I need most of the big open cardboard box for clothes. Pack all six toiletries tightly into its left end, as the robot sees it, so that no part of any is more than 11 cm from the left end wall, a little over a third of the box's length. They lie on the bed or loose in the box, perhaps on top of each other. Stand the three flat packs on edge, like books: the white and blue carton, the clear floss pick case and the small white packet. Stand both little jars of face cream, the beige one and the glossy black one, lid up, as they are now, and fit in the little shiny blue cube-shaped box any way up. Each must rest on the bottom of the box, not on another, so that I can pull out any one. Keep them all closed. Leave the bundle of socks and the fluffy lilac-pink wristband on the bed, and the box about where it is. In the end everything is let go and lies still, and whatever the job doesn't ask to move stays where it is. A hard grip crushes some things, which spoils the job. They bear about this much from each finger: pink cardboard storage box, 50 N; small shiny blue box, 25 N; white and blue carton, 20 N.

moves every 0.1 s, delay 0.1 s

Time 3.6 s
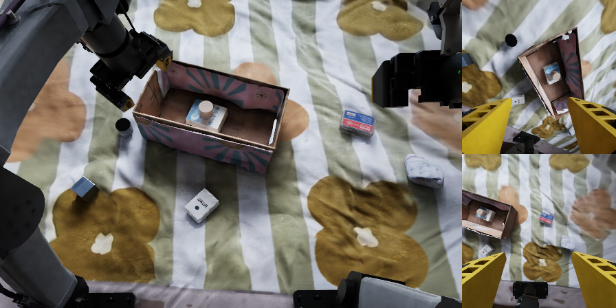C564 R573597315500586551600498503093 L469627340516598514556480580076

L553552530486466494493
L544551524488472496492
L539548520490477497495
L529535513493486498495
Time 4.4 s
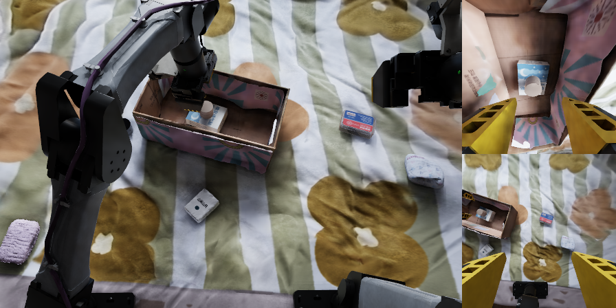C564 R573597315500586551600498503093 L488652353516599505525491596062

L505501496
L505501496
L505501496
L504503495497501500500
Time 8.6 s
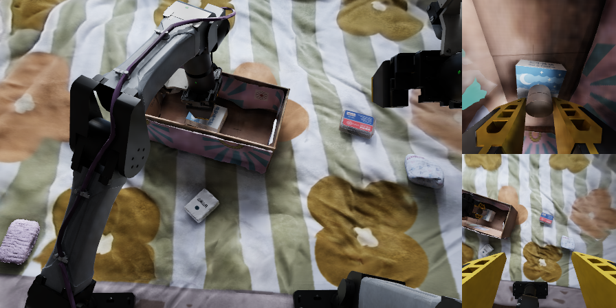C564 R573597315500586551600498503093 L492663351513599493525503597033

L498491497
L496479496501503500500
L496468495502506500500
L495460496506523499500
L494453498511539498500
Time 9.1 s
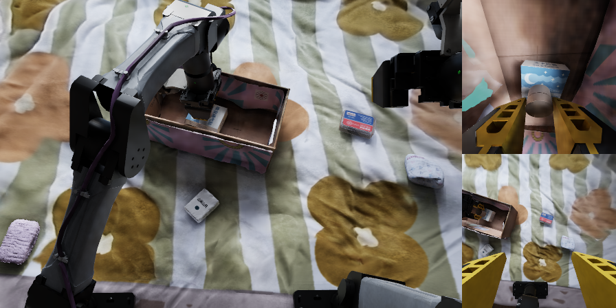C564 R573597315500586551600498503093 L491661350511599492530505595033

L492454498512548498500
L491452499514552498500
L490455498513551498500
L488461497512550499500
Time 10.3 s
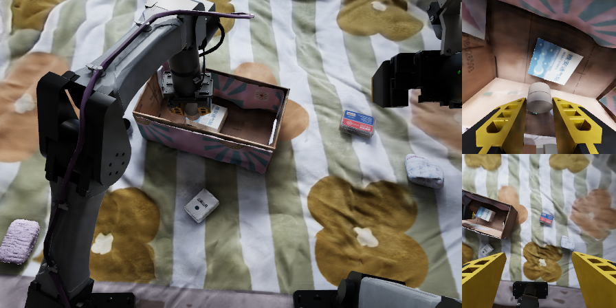C564 R573597315500586551600498503093 L480656345499599489599500489033

L483509501500524499500
L487507502500512499500
L494499506502505498500
L497495508504503498500
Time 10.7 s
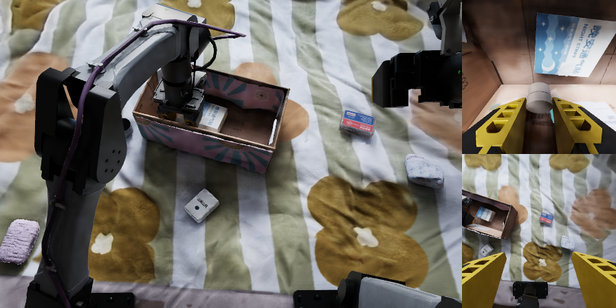C564 R573597315500586551600498503093 L475661343495599484596500472033

L498494508504502498500
L498494508504501498500
L499494508504501497500
L499494508504501497500
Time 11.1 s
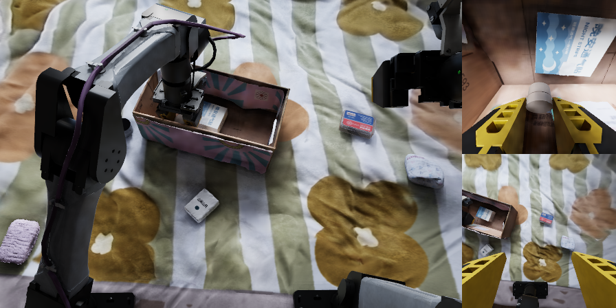C564 R573597315500586551600498503093 L475661344495599484596501471033

L499494507503501497500
L499494504502500498500
L501494502
L502494501
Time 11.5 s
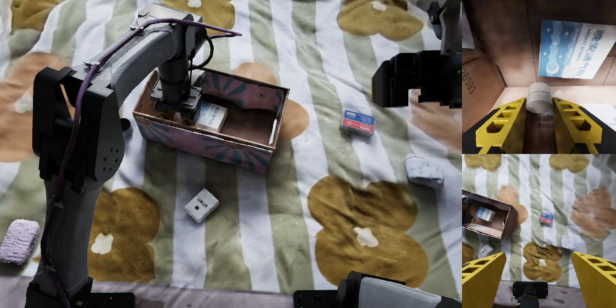C564 R573597315500586551600498503093 L474661345495599486595500470033

L503494501
L502495501
L502495501
L502495501
L501495501
L502495501
L501495501
L501496501
L501498501
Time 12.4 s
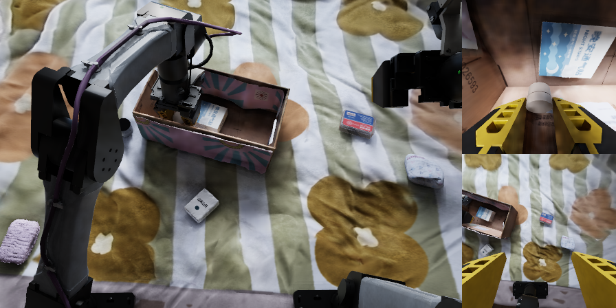C564 R573597315500586551600498503093 L474660345496599486595500470033

hold
hold
hold
hold
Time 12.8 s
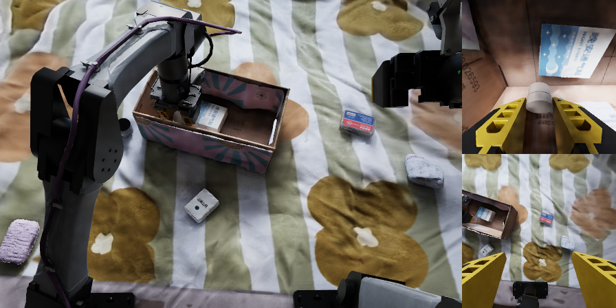C564 R573597315500586551600498503093 L474659346496599487595500470033

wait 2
L501504500
L502507500501499499500
L502513500
L502520500
L501525498
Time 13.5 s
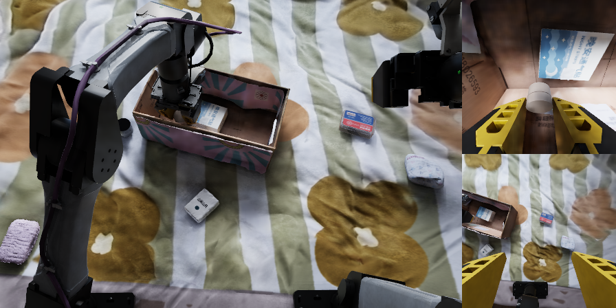C564 R573597315500586551600498503093 L475661346496599489595500470033

L501528497
L500525495
L499523493498499500500
L498522494497499501500
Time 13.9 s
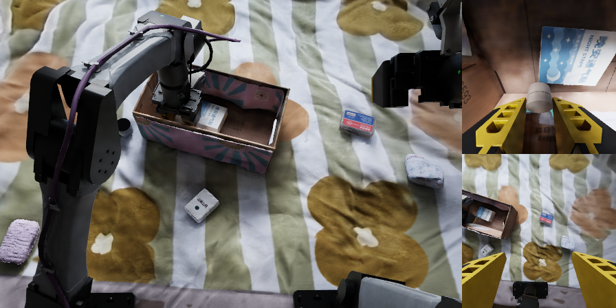C564 R573597315500586551600498503093 L475664346497600491595500470033

L498522494496499501500
L498522494496499501500
L498522493495499502500
L499522492495499502500
L498522492495499502500
L498521493495499502500
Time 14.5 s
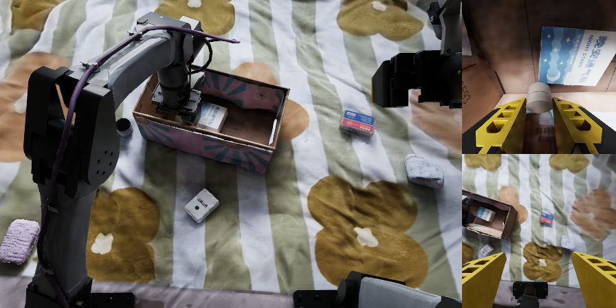C564 R573597315500586551600498503093 L475664346498600491595500470033

L498521493495499502500
L498520493495499502500
L498520493495500502500
L498520493495500502500
L498520493495500502500
L498520493495500502500
L498520493495500502500
L498520493495500502500
L498520493495500502500
L498520493495500502500
L500500500500500500500
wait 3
L499499494494500502500
L497497488488499504500
L497498490487499504500
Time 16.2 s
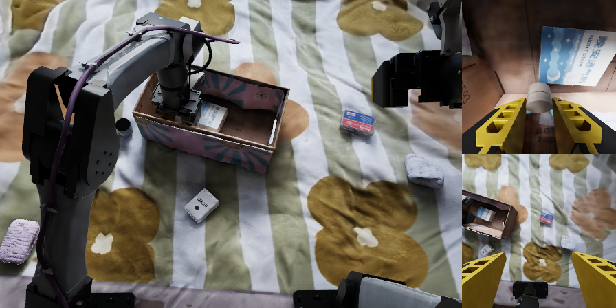C564 R573597315500586551600498503093 L475663347498600491596500470033

L497502489487500504500
L496508487489500503500
L497510489492500503500
L498512492494500502500
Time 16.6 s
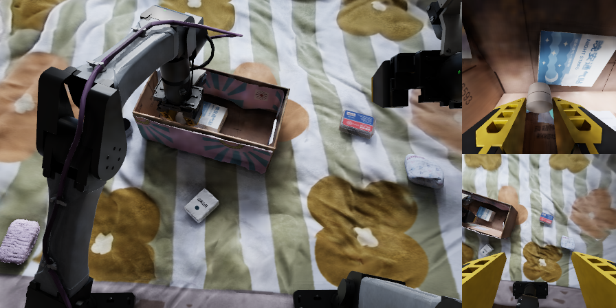C564 R573597315500586551600498503093 L475663347497599487596499471033

L498515493495500502500
L498518493494500502500
L498520494495500502500
L498520493494500502500
L498521493494499502500
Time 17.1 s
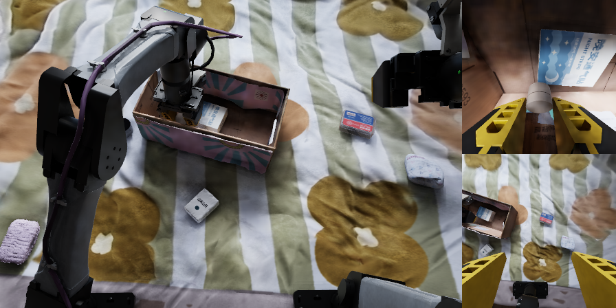C564 R573597315500586551600498503093 L475663347497599486596499471033

L498521493494499502500
L498521493494500502500
L498521493494500502500
L498521493494500502500
L498520493494500502500
L498520493494500502500
L498520493494500502500
L498520493494500502500
L498520493494500502500
L498520493494500502500
L498520493494500502500
L498520493494500502500
L498520493494500502500
L500500500500500500500
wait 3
L499497498
L497492497499499500500
L494492497
L491491497500500500500
L490492495
L487493495
L488493495
L489493497
L490493498
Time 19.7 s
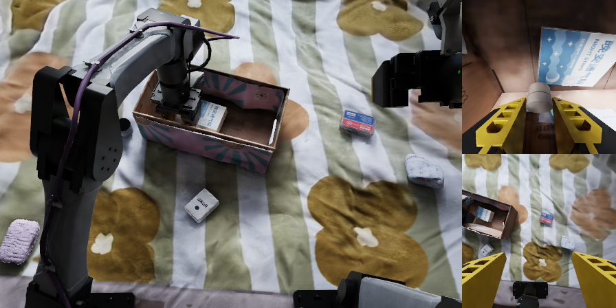C564 R573597315500586551600498503093 L475664346499599486596497471033

L490493498
L490493498
L490493499
L492493499
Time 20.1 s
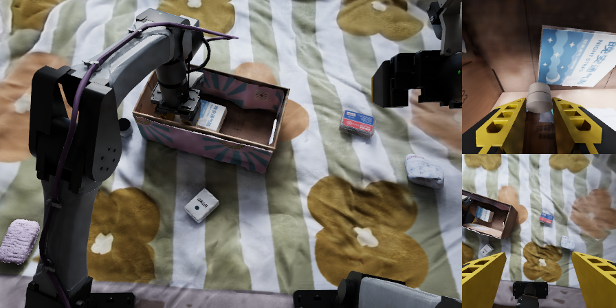C564 R573597315500586551600498503093 L474664345499599486596497471033

L493494499
L496493498
L499493498
L501492498
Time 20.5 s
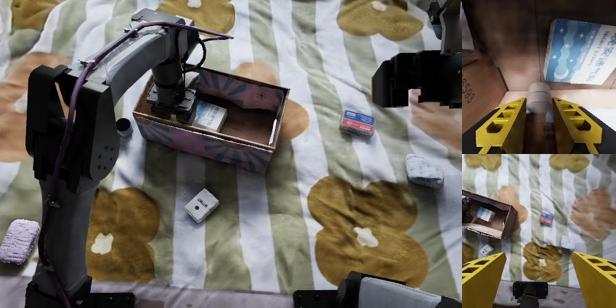C564 R573597315500586551600498503093 L472664346497599485596498471033

L502493498
L502495499
L502497500
L501499501
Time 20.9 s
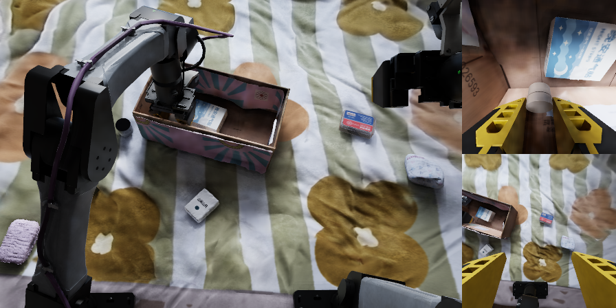C564 R573597315500586551600498503093 L471662345497599486596499471033

L501499501
L501499502
L501499502
L502499502
L501499502
L501499502
L501499501
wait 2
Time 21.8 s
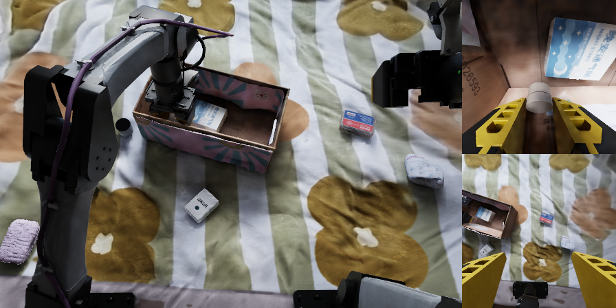C564 R573597315500586551600498503093 L471662345497599486596498471033

hold
L500503501
L500506502
L500510502
L500514502
L501518502
L501522502
L500523501
L500522501
L500520501
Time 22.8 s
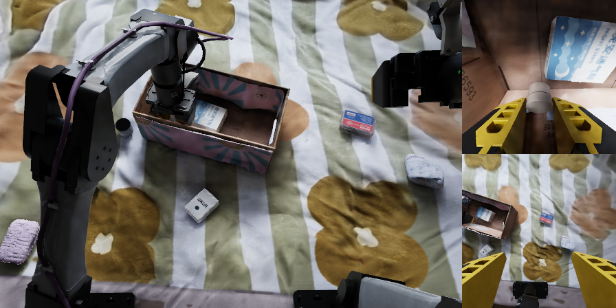C564 R573597315500586551600498503093 L471664345497599486596498471033

L500518501
L500517500
L500516500
L500514500
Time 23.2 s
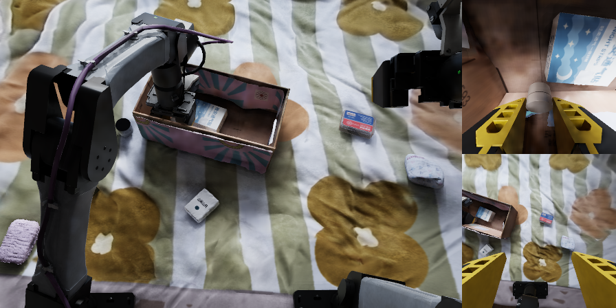C564 R573597315500586551600498503093 L471666345497599486596498471033

L500513501
L500513501
L500513500
L500511500
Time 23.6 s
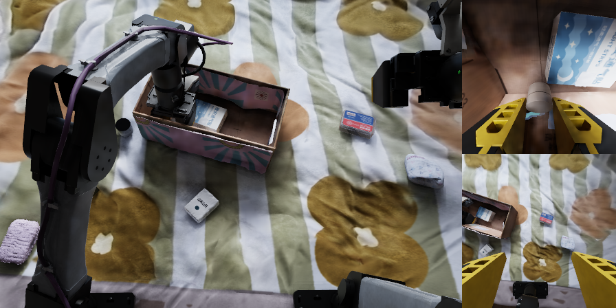C564 R573597315500586551600498503093 L471667345497599486596498471033

L500508500
L500505501
L500505500
L500504499
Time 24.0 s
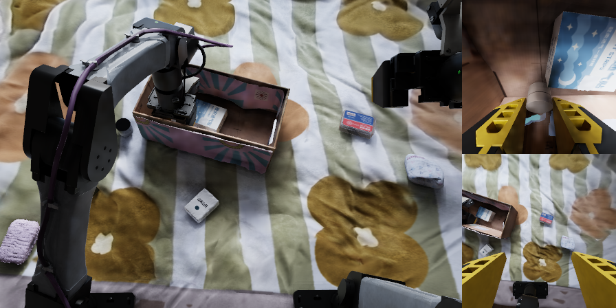C564 R573597315500586551600498503093 L472668346498599487596498471033

L500504498
L499504498
L499504498
L499504498
L500503499
L500503499
L500503499
hold
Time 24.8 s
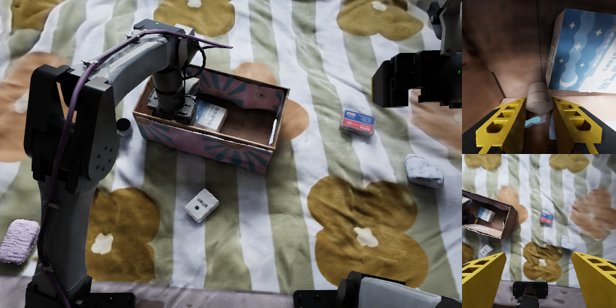C564 R573597315500586551600498503093 L471669345498599487596498471033

hold
hold
L500500500499500501514
L500500500499500501510
L500498500
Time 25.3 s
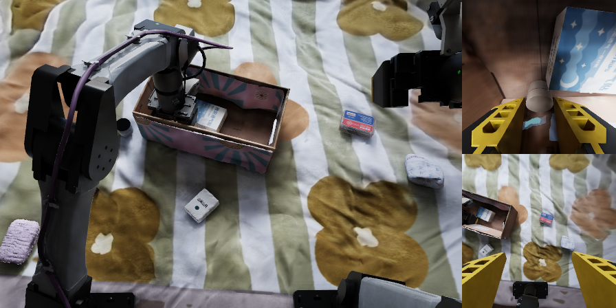C564 R573597315500586551600498503093 L471670345497599485596499471044

L500494500
L500482501
L499472501500500500500
L499464500499500500500
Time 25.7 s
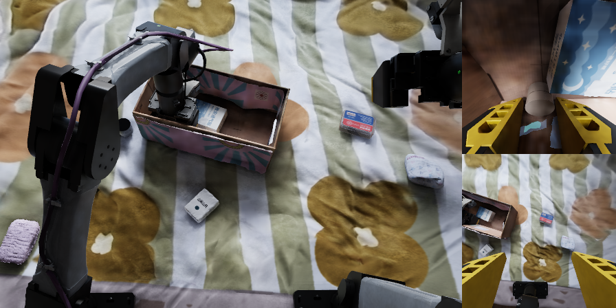C564 R573597315500586551600498503093 L472669346497599485596499471043

L497462496498501501500
L498457500501514497495
L500452506506526493495
L503454514510537489493
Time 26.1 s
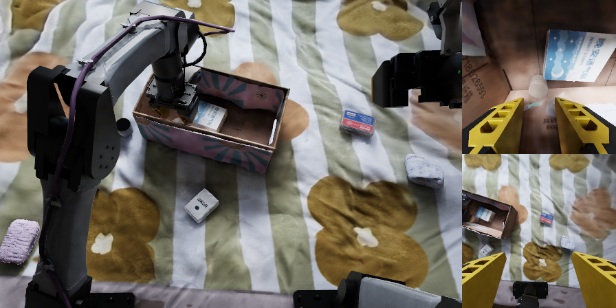C564 R573597315500586551600498503093 L473658349498599489592498461038

L504457517513544488493
L504466515511546488493
L504472513510548488500
L505480510508548489495
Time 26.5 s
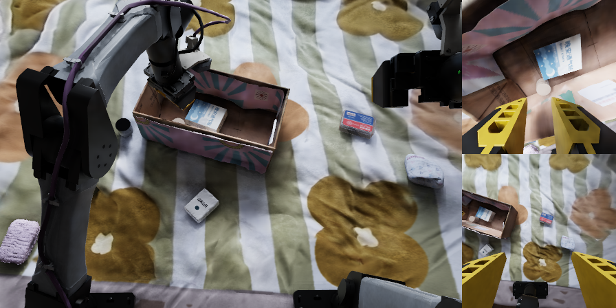C564 R573597315500586551600498503093 L474651356504600500568497427029

L505489507507548490500
L505499505505548491500
L506505505504548491500
L507507507505548491500
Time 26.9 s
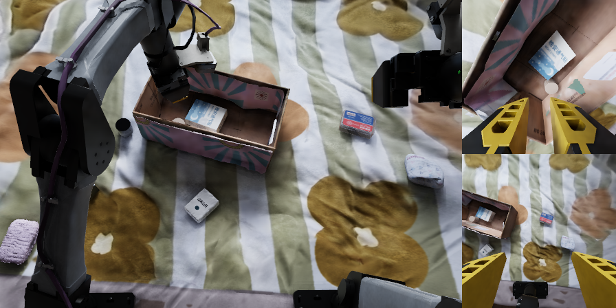C564 R573597315500586551600498503093 L476650359510599503527500404026

L506506506505547490500
L506506505505547490495
L506507505505546489495
L505512502502538491495
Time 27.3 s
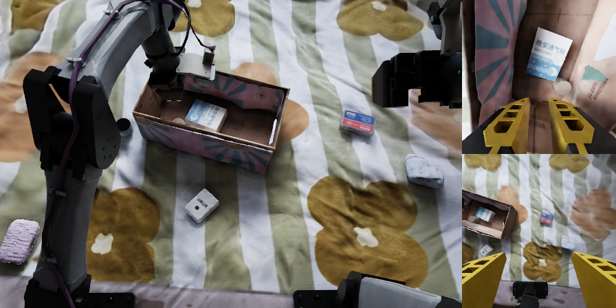C564 R573597315500586551600498503093 L478655363517599502482505402022

L503517499499529492500
L502517498496515495500
L502514497495504497500
L502505497496499497500
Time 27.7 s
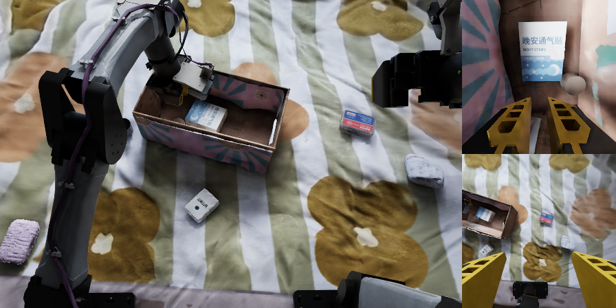C564 R573597315500586551600498503093 L479663364519598497462504408019

L502497496497498497500
L502494497498498496500
L502494497498498496500
L502494497498498496500
L502493497498498496500
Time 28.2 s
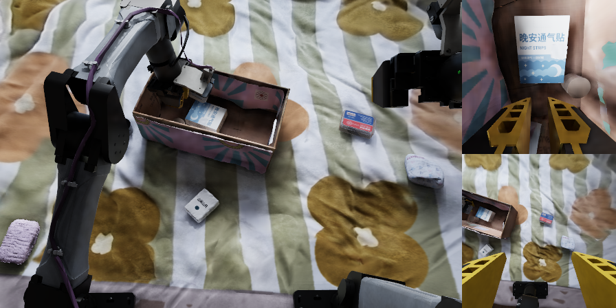C564 R573597315500586551600498503093 L479664364519598496462503408019

L502494497498498497500
L501494497498499498500
L501495498
L501496499
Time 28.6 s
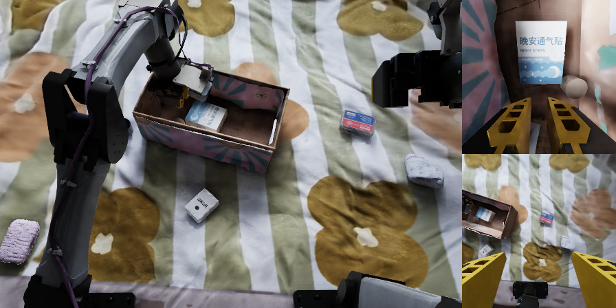C564 R573597315500586551600498503093 L479662363522598495463503407019

hold
L499502499
hold
hold
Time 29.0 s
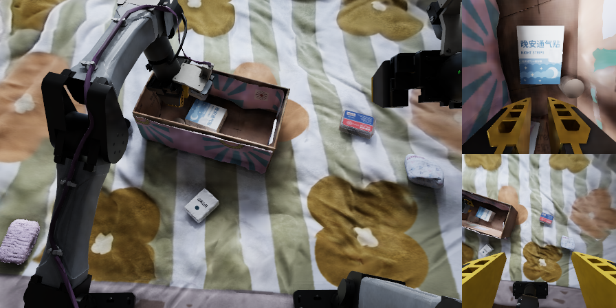C564 R573597315500586551600498503093 L479662363522597494463502407019

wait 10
L501510503502500500500
L501520505503501499500
L505524502502501498500
L510517504503501495500
L522503502504499492500
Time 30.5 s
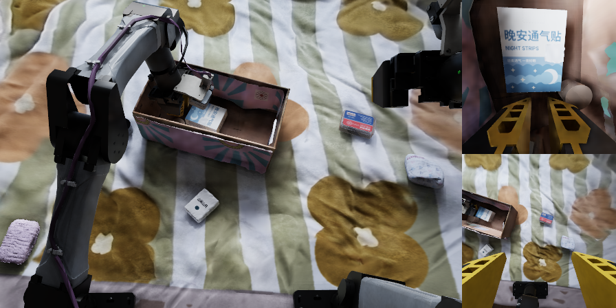C564 R573597315500586551600498503093 L479671361521597490463498407019

L532496496503497490500
L538491491501495490500
L546490487501495489500
L553490484500496489500
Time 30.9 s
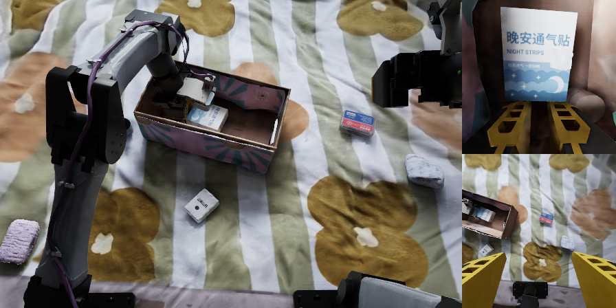C564 R573597315500586551600498503093 L483672360527596491469500405019

L557489483500496487500
L555489481499497488500
L550490479499499489500
L538490484500500492500
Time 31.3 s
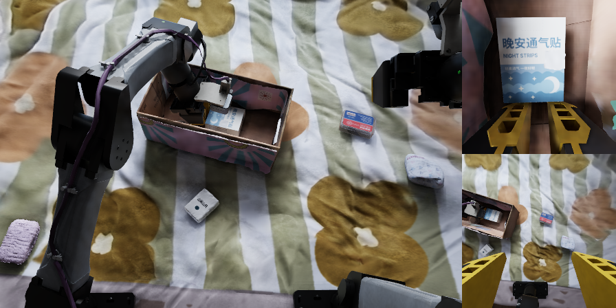C564 R573597315500586551600498503093 L495672356534594491474500403019

L528491488501501493500
L520491492501502495500
L516491494502502495500
L516491494502503496500
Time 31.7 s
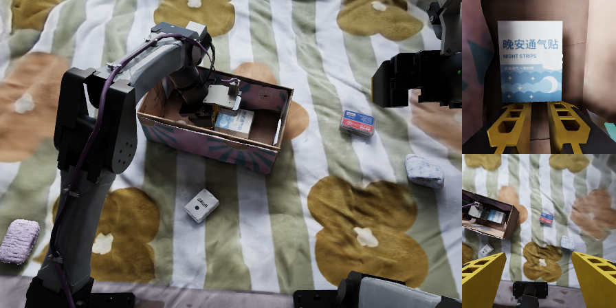C564 R573597315500586551600498503093 L498672354536593490475499403019

L514492495502502496500
L513492496502502496500
L510492497502502497500
L507492499502501498500
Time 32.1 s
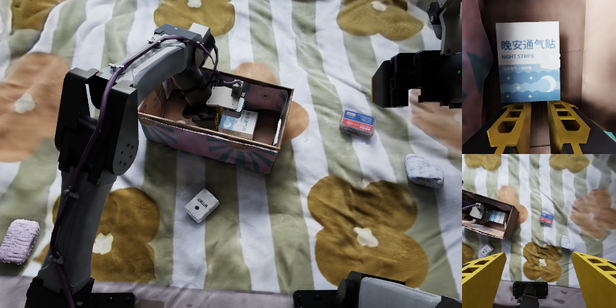C564 R573597315500586551600498503093 L501671353538592490474500403019

L505492500
L502493501
L500493503
L498493504
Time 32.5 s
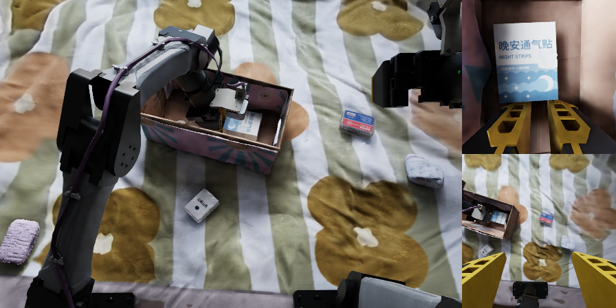C564 R573597315500586551600498503093 L503671352539592489473500404019

L498494504
L498495504
L498497504
L498499503
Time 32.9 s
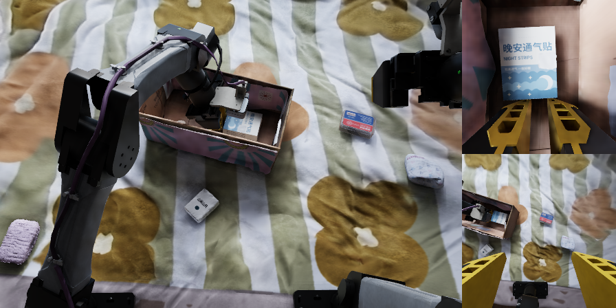C564 R573597315500586551600498503093 L503670352539592490473501404019

L498500503
L499500502
L499500502
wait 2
L495488500499501500500
L490475499498501501500
L488455498
L486443494497500501500
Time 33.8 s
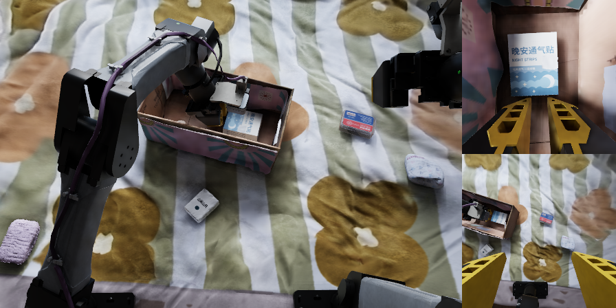C564 R573597315500586551600498503093 L503663355540591493473504404019

L476438487499493499500
L467438481500486498500
L453451473499478497509
L448465476499472496509
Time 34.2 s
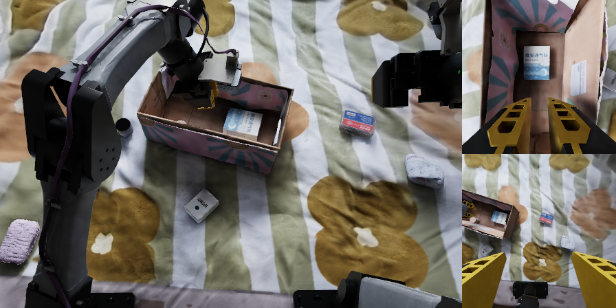C564 R573597315500586551600498503093 L494642351542591501484508402023

L446484475497470497510
L448493477497471497506
L449500477497472496509
L447503475498472496506
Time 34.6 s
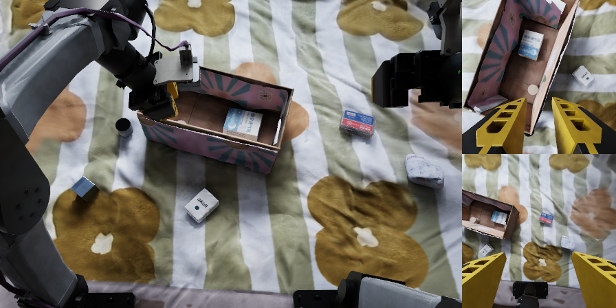C564 R573597315500586551600498503093 L474636339542590511515505401036

L445509475500471495509
L445515475501471495507
L444524476503472495510
L443531478504473495507
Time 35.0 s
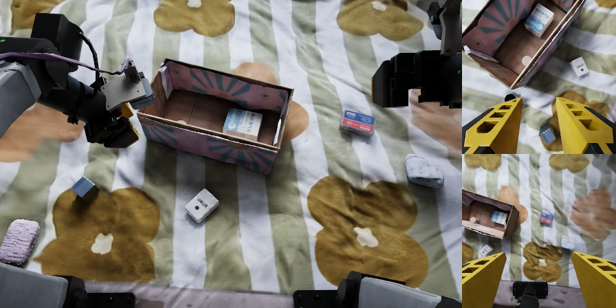C564 R573597315500586551600498503093 L453639326540589524546504411048

L442539478505474495509
L443543478505475496506
L450541479505478497507
L456537481505482498505
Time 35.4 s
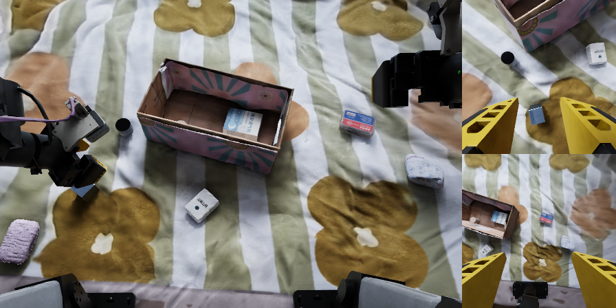C564 R573597315500586551600498503093 L432652314533587536572502431059

L468529484503487498505
L478524484500490498500
L491515491500496498500
L498509495
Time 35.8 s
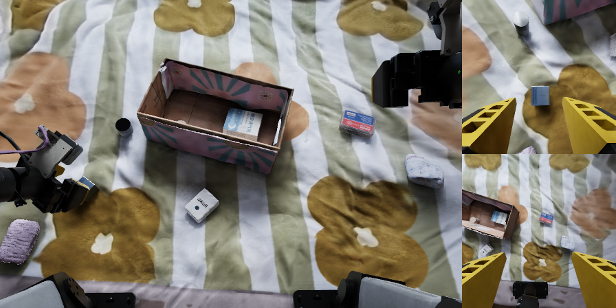C564 R573597315500586551600498503093 L423660307528587541583500444063

L501505499
L502505499
L502506498
L502506498
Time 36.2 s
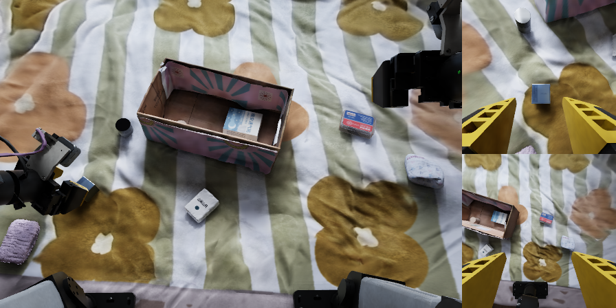C564 R573597315500586551600498503093 L423660307528586542583500444063

L501505498
L501504499
L501503499
L501503499
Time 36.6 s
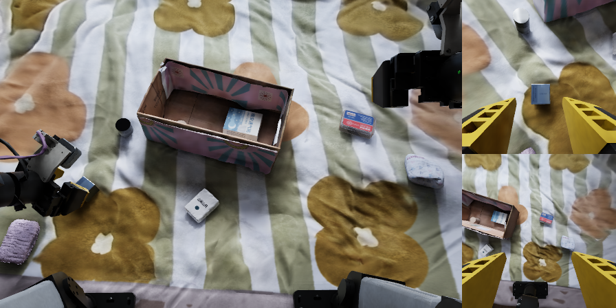C564 R573597315500586551600498503093 L423660307529586543582501443063

L501503499
L500502499
hold
hold
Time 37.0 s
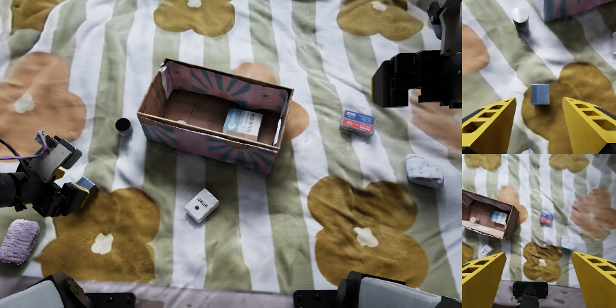C564 R573597315500586551600498503093 L423661307529586542582500442063

hold
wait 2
L500508504501498502500
L500516508501497504500
L501523508501497503500
